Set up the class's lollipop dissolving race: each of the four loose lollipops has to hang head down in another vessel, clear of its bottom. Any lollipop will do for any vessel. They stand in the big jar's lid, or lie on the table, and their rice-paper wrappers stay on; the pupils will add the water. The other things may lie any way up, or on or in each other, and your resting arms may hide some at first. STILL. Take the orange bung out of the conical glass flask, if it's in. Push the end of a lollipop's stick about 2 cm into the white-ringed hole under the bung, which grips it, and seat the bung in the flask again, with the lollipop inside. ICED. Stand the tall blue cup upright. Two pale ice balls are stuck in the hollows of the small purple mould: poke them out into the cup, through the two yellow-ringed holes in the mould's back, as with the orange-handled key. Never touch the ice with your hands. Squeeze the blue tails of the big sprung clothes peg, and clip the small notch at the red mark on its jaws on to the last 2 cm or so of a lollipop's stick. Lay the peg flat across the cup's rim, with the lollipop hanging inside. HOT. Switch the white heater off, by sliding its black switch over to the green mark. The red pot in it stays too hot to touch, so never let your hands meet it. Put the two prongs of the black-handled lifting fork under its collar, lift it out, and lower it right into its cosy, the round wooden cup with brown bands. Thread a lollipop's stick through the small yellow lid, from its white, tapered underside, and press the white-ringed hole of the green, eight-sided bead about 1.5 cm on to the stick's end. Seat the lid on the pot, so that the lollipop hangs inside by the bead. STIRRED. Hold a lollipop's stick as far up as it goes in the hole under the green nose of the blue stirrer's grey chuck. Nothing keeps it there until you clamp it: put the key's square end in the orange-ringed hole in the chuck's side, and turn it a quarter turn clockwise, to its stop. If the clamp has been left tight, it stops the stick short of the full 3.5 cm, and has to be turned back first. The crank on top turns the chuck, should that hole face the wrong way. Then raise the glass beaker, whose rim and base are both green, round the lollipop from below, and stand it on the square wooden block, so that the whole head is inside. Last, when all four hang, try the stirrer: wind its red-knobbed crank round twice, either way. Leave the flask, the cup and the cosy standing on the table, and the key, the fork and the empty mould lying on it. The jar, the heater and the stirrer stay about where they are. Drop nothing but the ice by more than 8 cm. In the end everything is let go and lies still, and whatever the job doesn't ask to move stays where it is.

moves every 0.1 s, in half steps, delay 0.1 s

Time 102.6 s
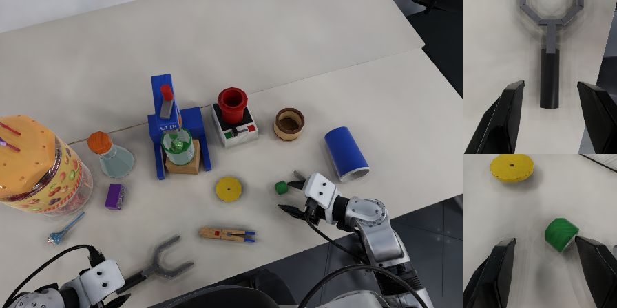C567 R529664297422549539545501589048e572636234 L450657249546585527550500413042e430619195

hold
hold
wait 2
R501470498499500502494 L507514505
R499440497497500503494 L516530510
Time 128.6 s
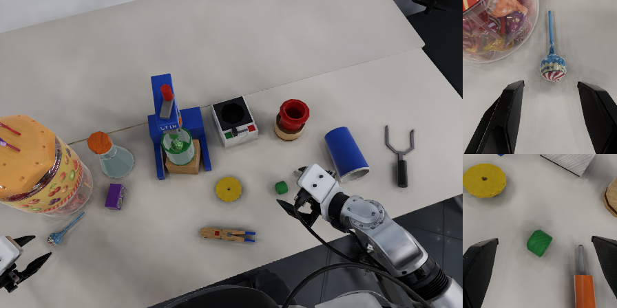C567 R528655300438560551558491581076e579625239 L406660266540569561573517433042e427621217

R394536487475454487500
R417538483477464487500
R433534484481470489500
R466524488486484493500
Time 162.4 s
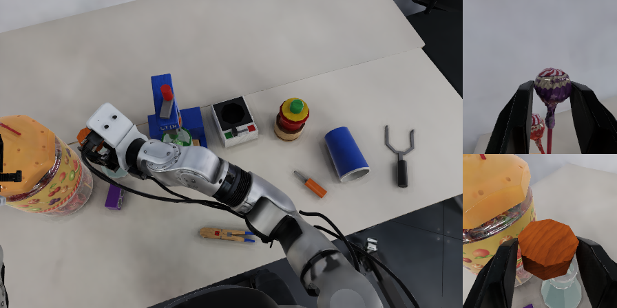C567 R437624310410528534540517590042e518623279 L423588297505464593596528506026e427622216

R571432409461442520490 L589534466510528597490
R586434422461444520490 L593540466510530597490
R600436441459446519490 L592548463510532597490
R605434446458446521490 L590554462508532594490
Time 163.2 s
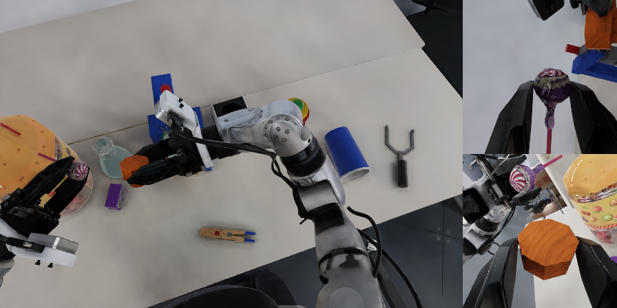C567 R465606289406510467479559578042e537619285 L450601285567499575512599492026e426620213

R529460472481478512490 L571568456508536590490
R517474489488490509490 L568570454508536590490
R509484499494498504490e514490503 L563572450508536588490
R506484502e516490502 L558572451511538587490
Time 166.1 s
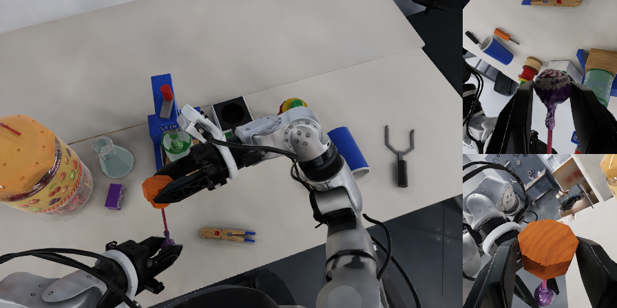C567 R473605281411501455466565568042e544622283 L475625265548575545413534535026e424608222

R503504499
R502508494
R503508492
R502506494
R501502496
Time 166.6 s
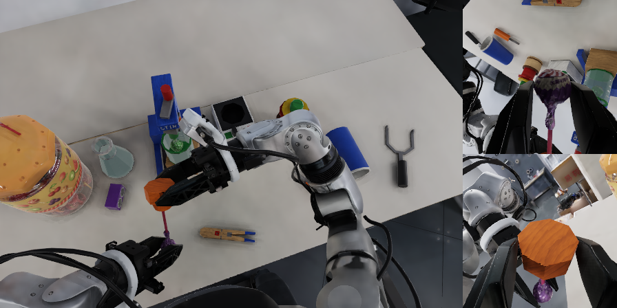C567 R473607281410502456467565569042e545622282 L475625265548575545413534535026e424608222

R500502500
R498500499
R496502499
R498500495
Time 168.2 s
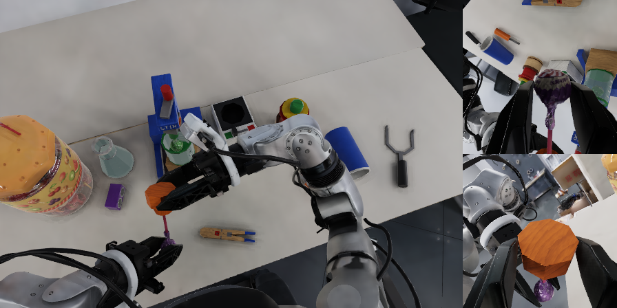C567 R474607279410501456467564569042e545624282 L475625265548575545413535535026e424608222

hold
hold
R499506496
R501510492
R502512490
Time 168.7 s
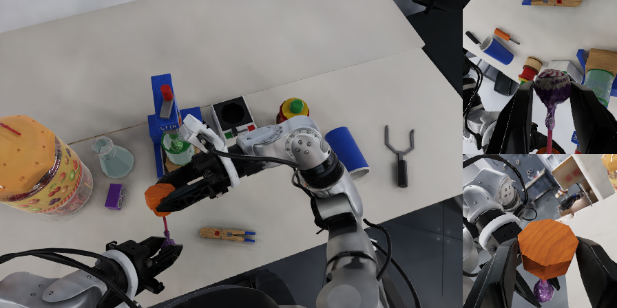C567 R473608279410500456467564569042e545625281 L475625265548575545413534535026e424608222

R503514486
R502514484
R501514485
R502508490
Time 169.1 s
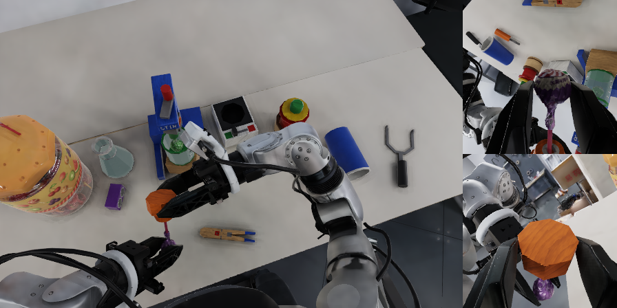C567 R474610277410500456467564569042e546627280 L475625265548575545413535535026e424608222

R502504494
R502504494
R502504494
R502504494
R502504494
R502504494
R502504494
R501502496
R501502496
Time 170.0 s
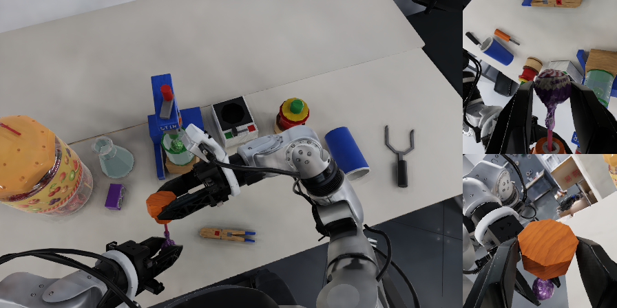C567 R474610277410500457467564569042e546627279 L475625265548575545413534535026e424608222

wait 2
R500500500 L499498502500500500518
R499496502 L499498502500500500518
R497494508 L500500500500502500513
R495488513502506505490 L502506494
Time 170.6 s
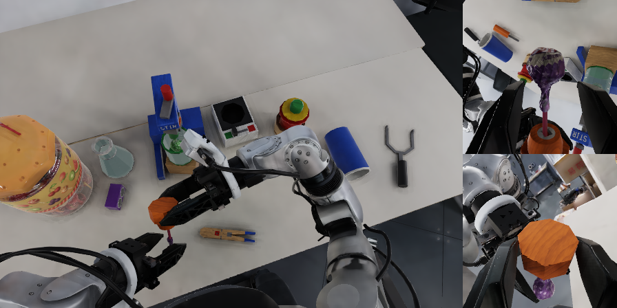C567 R474612275412502453466565568042e546627280 L475624266548574546413535535042e424608222

R498490512501506503490 L490490486
R498490512501506503490 L480474478
R466492535513520500490 L478462473
R437498556523534496490 L484462475
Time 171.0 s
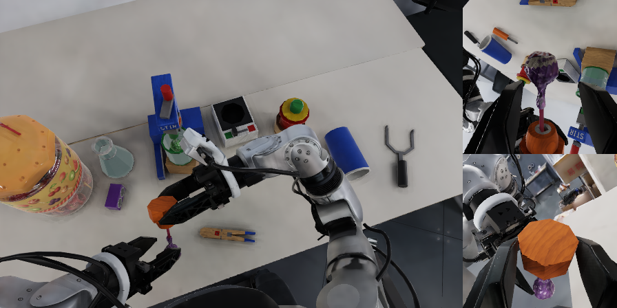C567 R473611276411503455467565569042e545627280 L472622264547576545412534534043e424606219

R407508575534548489490 L491474484
R397516584535556485490 L498486493
R393514591540562483490 L501494496
R393514595541566481490
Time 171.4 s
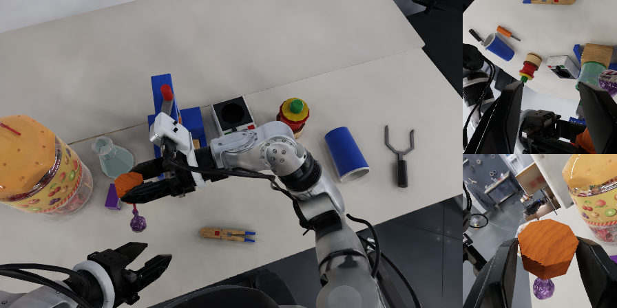C567 R458612286403515480490551585042e536624282 L470618262548575545413534535043e424603216

R399514602544570480490
R407516609544572478490
R424518615546574478490
R440520619546574478490
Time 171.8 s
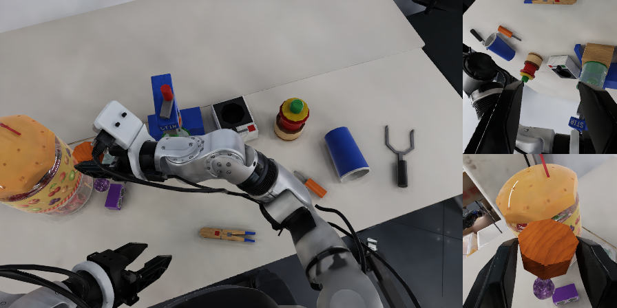C567 R441614301406527521528528592042e521619282 L470618262548575545413534536043e424603216

R462520605540564483490
R473516592535554485490
R491506560524534492490
R499496533516518497490
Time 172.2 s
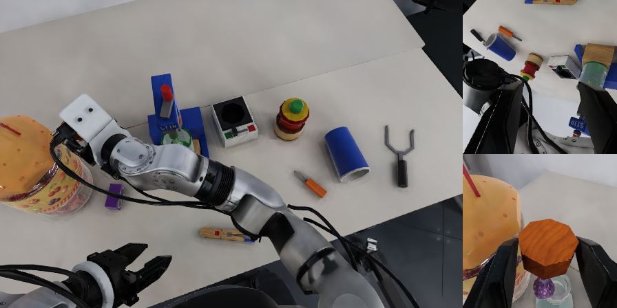C567 R433618315422529555559506580042e511615278 L470618261549575545413535536043e424603216

R503488514510506502490
R501486504508502501490
R499488502506502500490
R499488502506502500490
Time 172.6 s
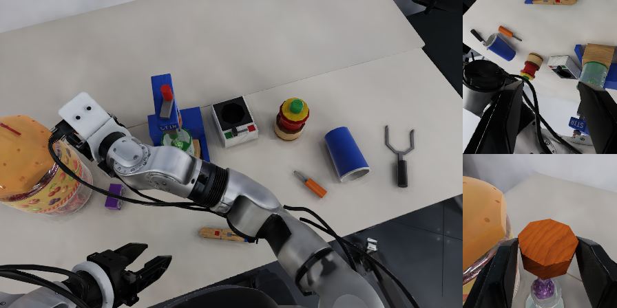C567 R433619318425528560563503578042e509614277 L470618261549575545413535536043e424603216

R499488502
R498490499
R498492499
R498496499
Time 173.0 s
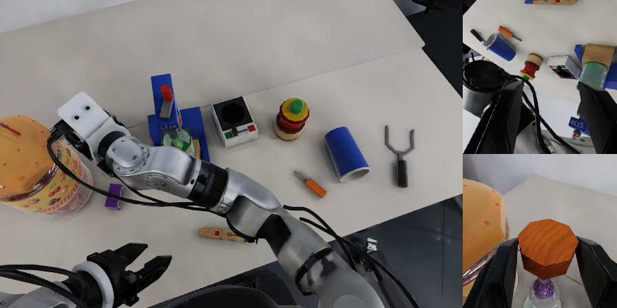C567 R433618318425527561563502577042e509614277 L470618261549575545413535536043e424603216

hold
hold
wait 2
R502508501502500501490
R506518502506500502490
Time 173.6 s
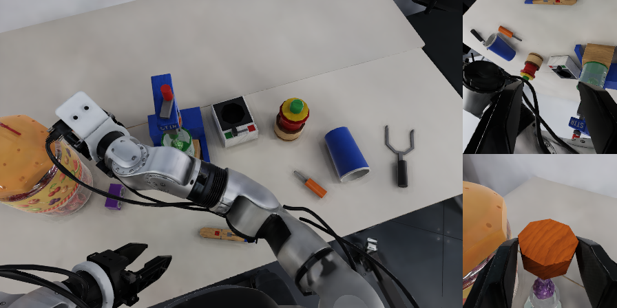C567 R433618318425526561563501577042e509614277 L470618261549575545413535536043e424603216

R504516501
R504506501
R503510503
R501522503
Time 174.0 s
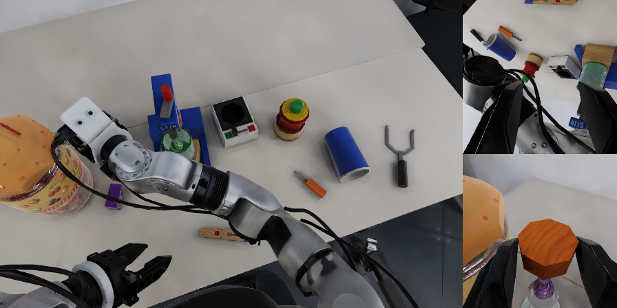C567 R433620318425524562563500577042e510616277 L470618261549575545413535536043e424603216

R503534503
R501538503
R500546500
R500544500
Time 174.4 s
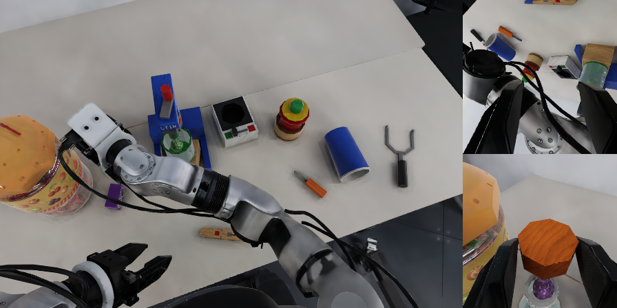C567 R433625318425524562564500577042e510619276 L470618261549575545413535536043e424603216

R500542500
R500534500
R500522500
R501520498
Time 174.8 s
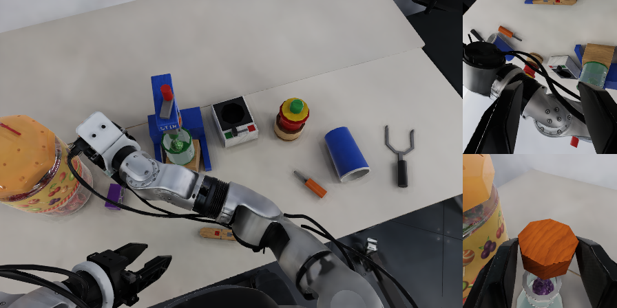C567 R433631319425524562564500577042e510621275 L470618261549575545413535536043e424603216

R500520500498500499490
R500524500
R499522497496500499490
R501524498
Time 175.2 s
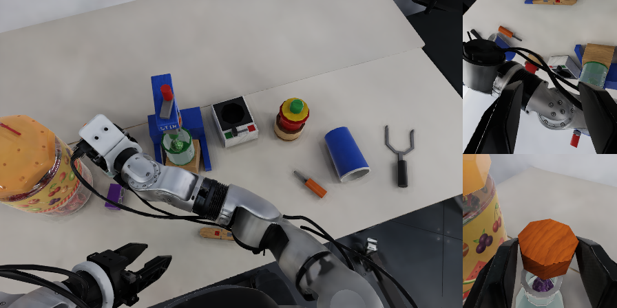C567 R434633319426524562564500577042e510622274 L470618261549575545413535536043e424603216

R501522498
R501516498
R499508497
R499506496
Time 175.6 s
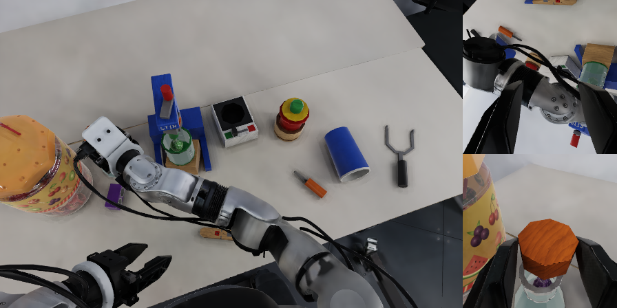C567 R434635319426525562564500576042e510623274 L470618261549575545413535536043e424603216

R499506497
R499504496
R499504497
R499504497
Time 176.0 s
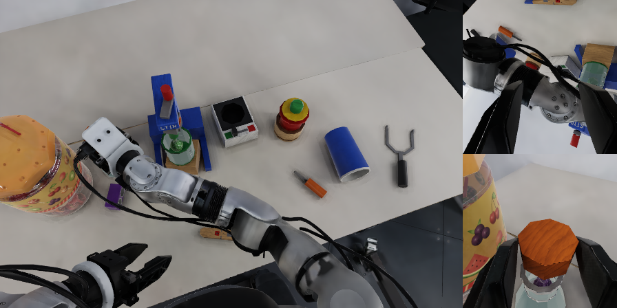C567 R434636319426525562564500577042e510623274 L470618261549575545413535536043e424603216

hold
hold
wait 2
R501502498
R499504496
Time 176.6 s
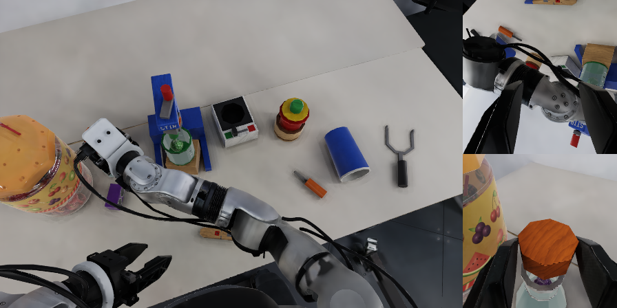C567 R433636319426525562564501577042e510623274 L470618261549575545413535536043e424603216

hold
hold
R500504500
R500512500
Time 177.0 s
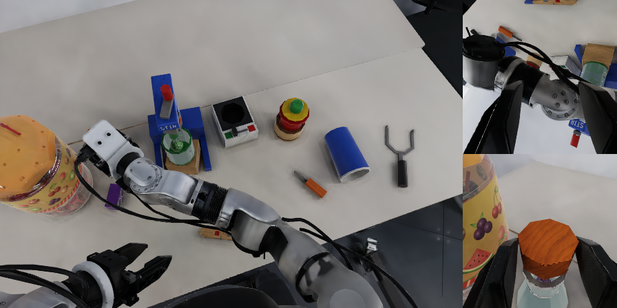C567 R433637318425526562564501577042e510624273 L470618261549575545413535536043e424603216

R500512500
R499514502
R501514503
R501514503
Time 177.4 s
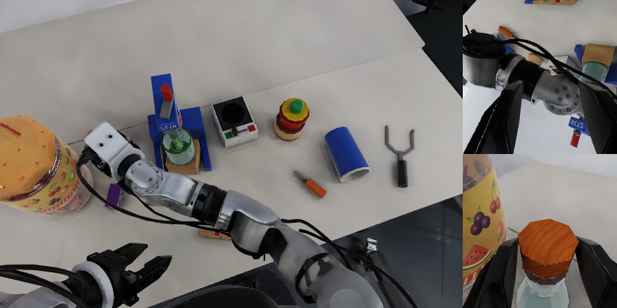C567 R433639318426525562564501577042e510624273 L470618261549575545413535536043e424603216

R502514501
R500516500
R500512500
R499506502
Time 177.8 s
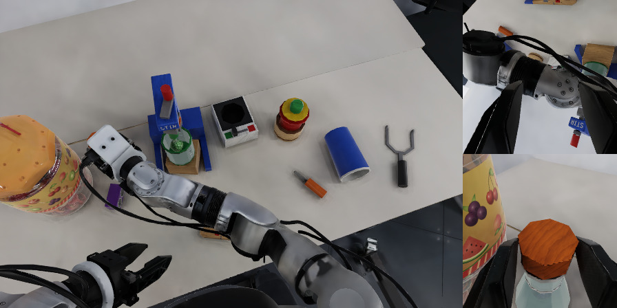C567 R433641318426525562564501577042e510625272 L470618261549575545413535536043e424603216

hold
hold
hold
hold
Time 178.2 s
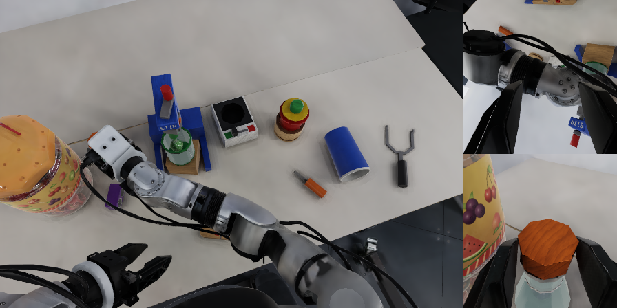C567 R433642318426525562564501577042e509625272 L470618261549575545413535536043e424603216

R500500500499500497518
R502502501499500497518
R502500501500500500514
hold
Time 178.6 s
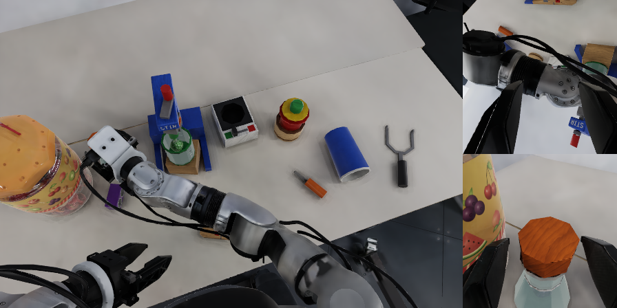C567 R433642318426526561564500577059e509625272 L470618261549575545413535536043e424603216

hold
hold
hold
R518484485
R536464472
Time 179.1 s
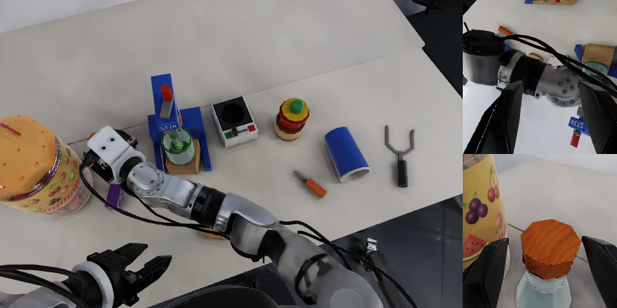C567 R434642318425525562564501577059e511625272 L470618261549575545413535536043e424603216

R547454451508484490522
R547456436516466480522
R558482427525444466512
R567508420529428455500
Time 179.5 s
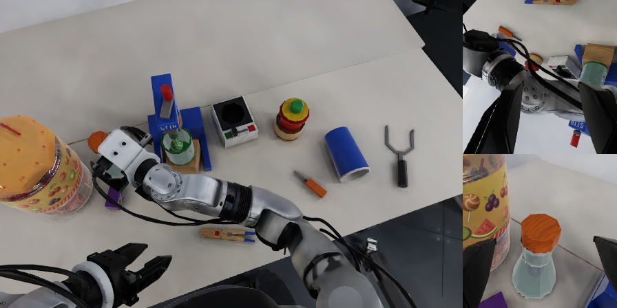C567 R442635312421527555555491583080e522627277 L470618261549575545413535536043e424603216

R584528426527420448500
R597532433526418446500
R611526451522420444500
R619522464525420443500
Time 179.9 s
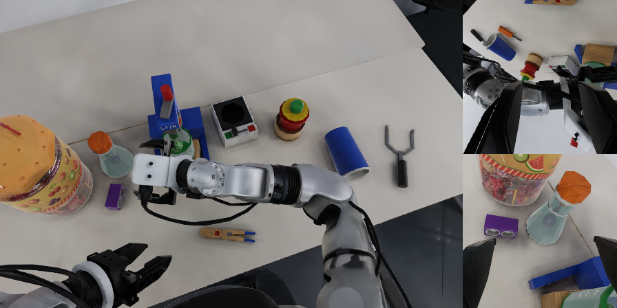C567 R461640300416551517497465593080e542617284 L470618261549575545413535536043e424603216

R627520484522426444500
R632522495522430444500
R634522510522436444500
R638522524522440444500
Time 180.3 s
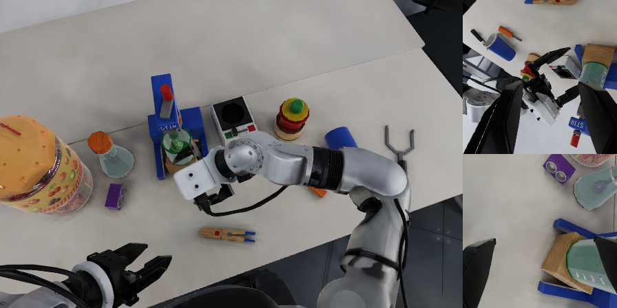C567 R481644296433574492450463579080e554606284 L470618261549575545413535536043e424603216

R639520533522442446500
R641518540522444446500
R642514543524446447500
R643514545524446445500
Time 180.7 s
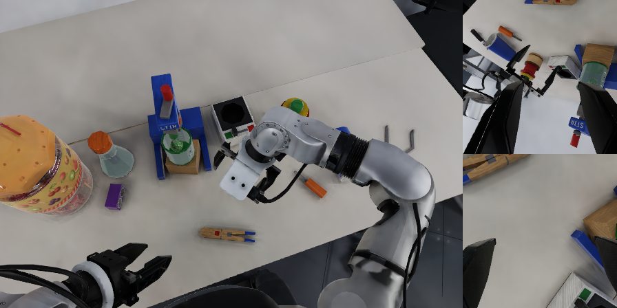C567 R504648299466592482416479549080e558602282 L470618261549575545413535536043e424603216

R647512547522448444500
R645510546520448444500
R648504549518448445500
R646502549516448444500
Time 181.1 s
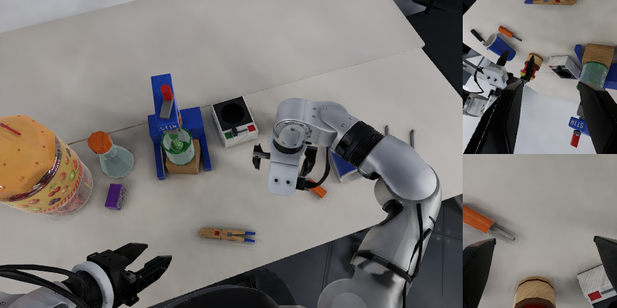C567 R528651305504599489401506515080e559600282 L470618261549575545413535536043e424603216

R642500547514450443500
R637498543512452445500
R614496537509462452500e495488502
R595496530504470461500e495488502
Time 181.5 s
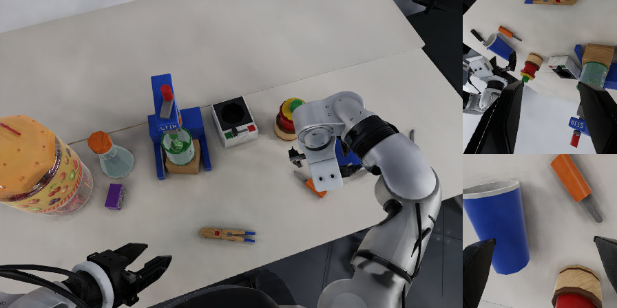C567 R550652312537593503408537485080e559600282 L470618261549575545413535536043e424603216

R562498516503486475500
R540500506500498487500
R514500503
R512498502501506498500
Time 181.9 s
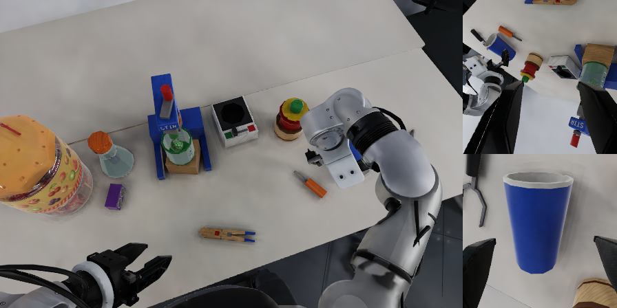C567 R559652314548588509416548474080e558599282 L470618261549575545413535536043e424603216

R509498503503508499500
R508498503503508499500
R506498502
hold
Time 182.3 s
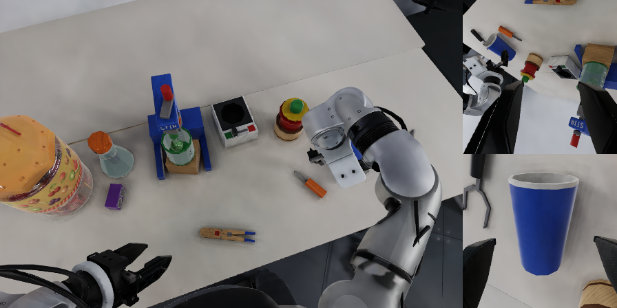C567 R560652315549587508416549476080e558599282 L470618261549575545413535536043e424603216

hold
hold
hold
hold
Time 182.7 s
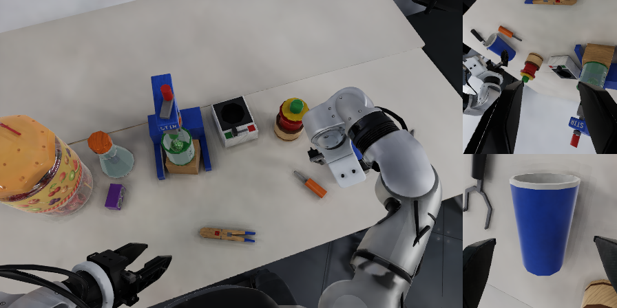C567 R560652315549587508416549477080e558599282 L470618261549575545413535536043e424603216

R512518502
R521536506
R531546509
R528548512
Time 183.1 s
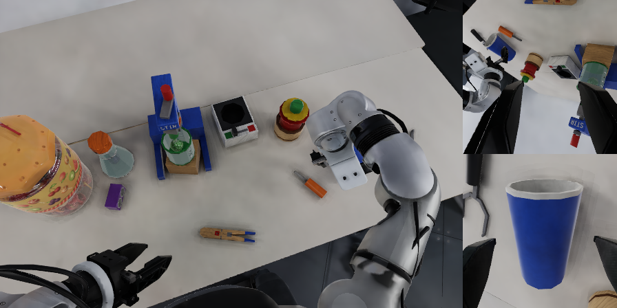C567 R562656314548587506415548478080e558601282 L470618261549575545413535536043e424603216

R526540511
R521532512501498498500
R512516509
R507506505
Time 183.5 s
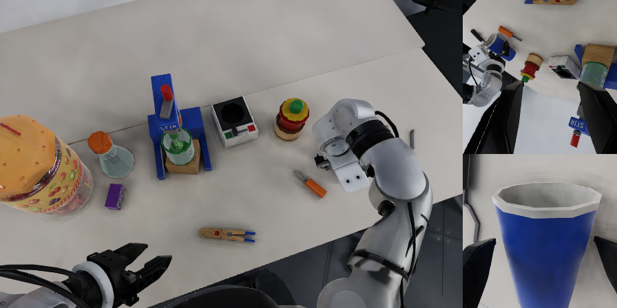C567 R566663316548588507415548478080e558604282 L470618261549575545413535536043e424603216

R504502501
R504500501
R502500501499498497469
R500500500499496497469
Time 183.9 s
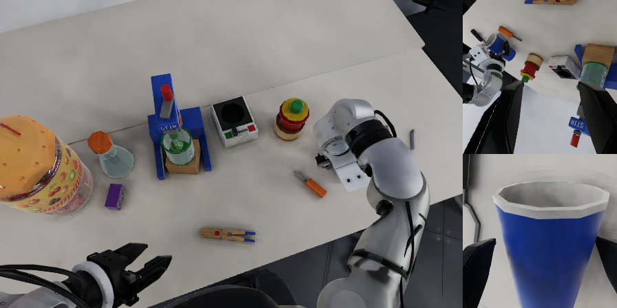C567 R567663316548587507415548478075e557605283 L470618261549575545413535536043e424603216

R502500501501498498481
R502500501501498498487
R502500501501500498487
R503500499501500498487
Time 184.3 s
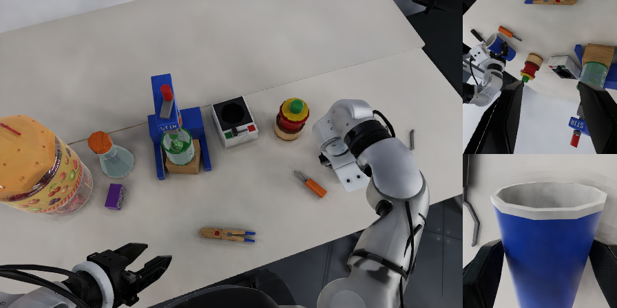C567 R567663316548587507416549477063e557605283 L470618261549575545413535536043e424603216

R501472498500502500490
R496446499501502504490
R471440479497516533490
R447454459494530557490
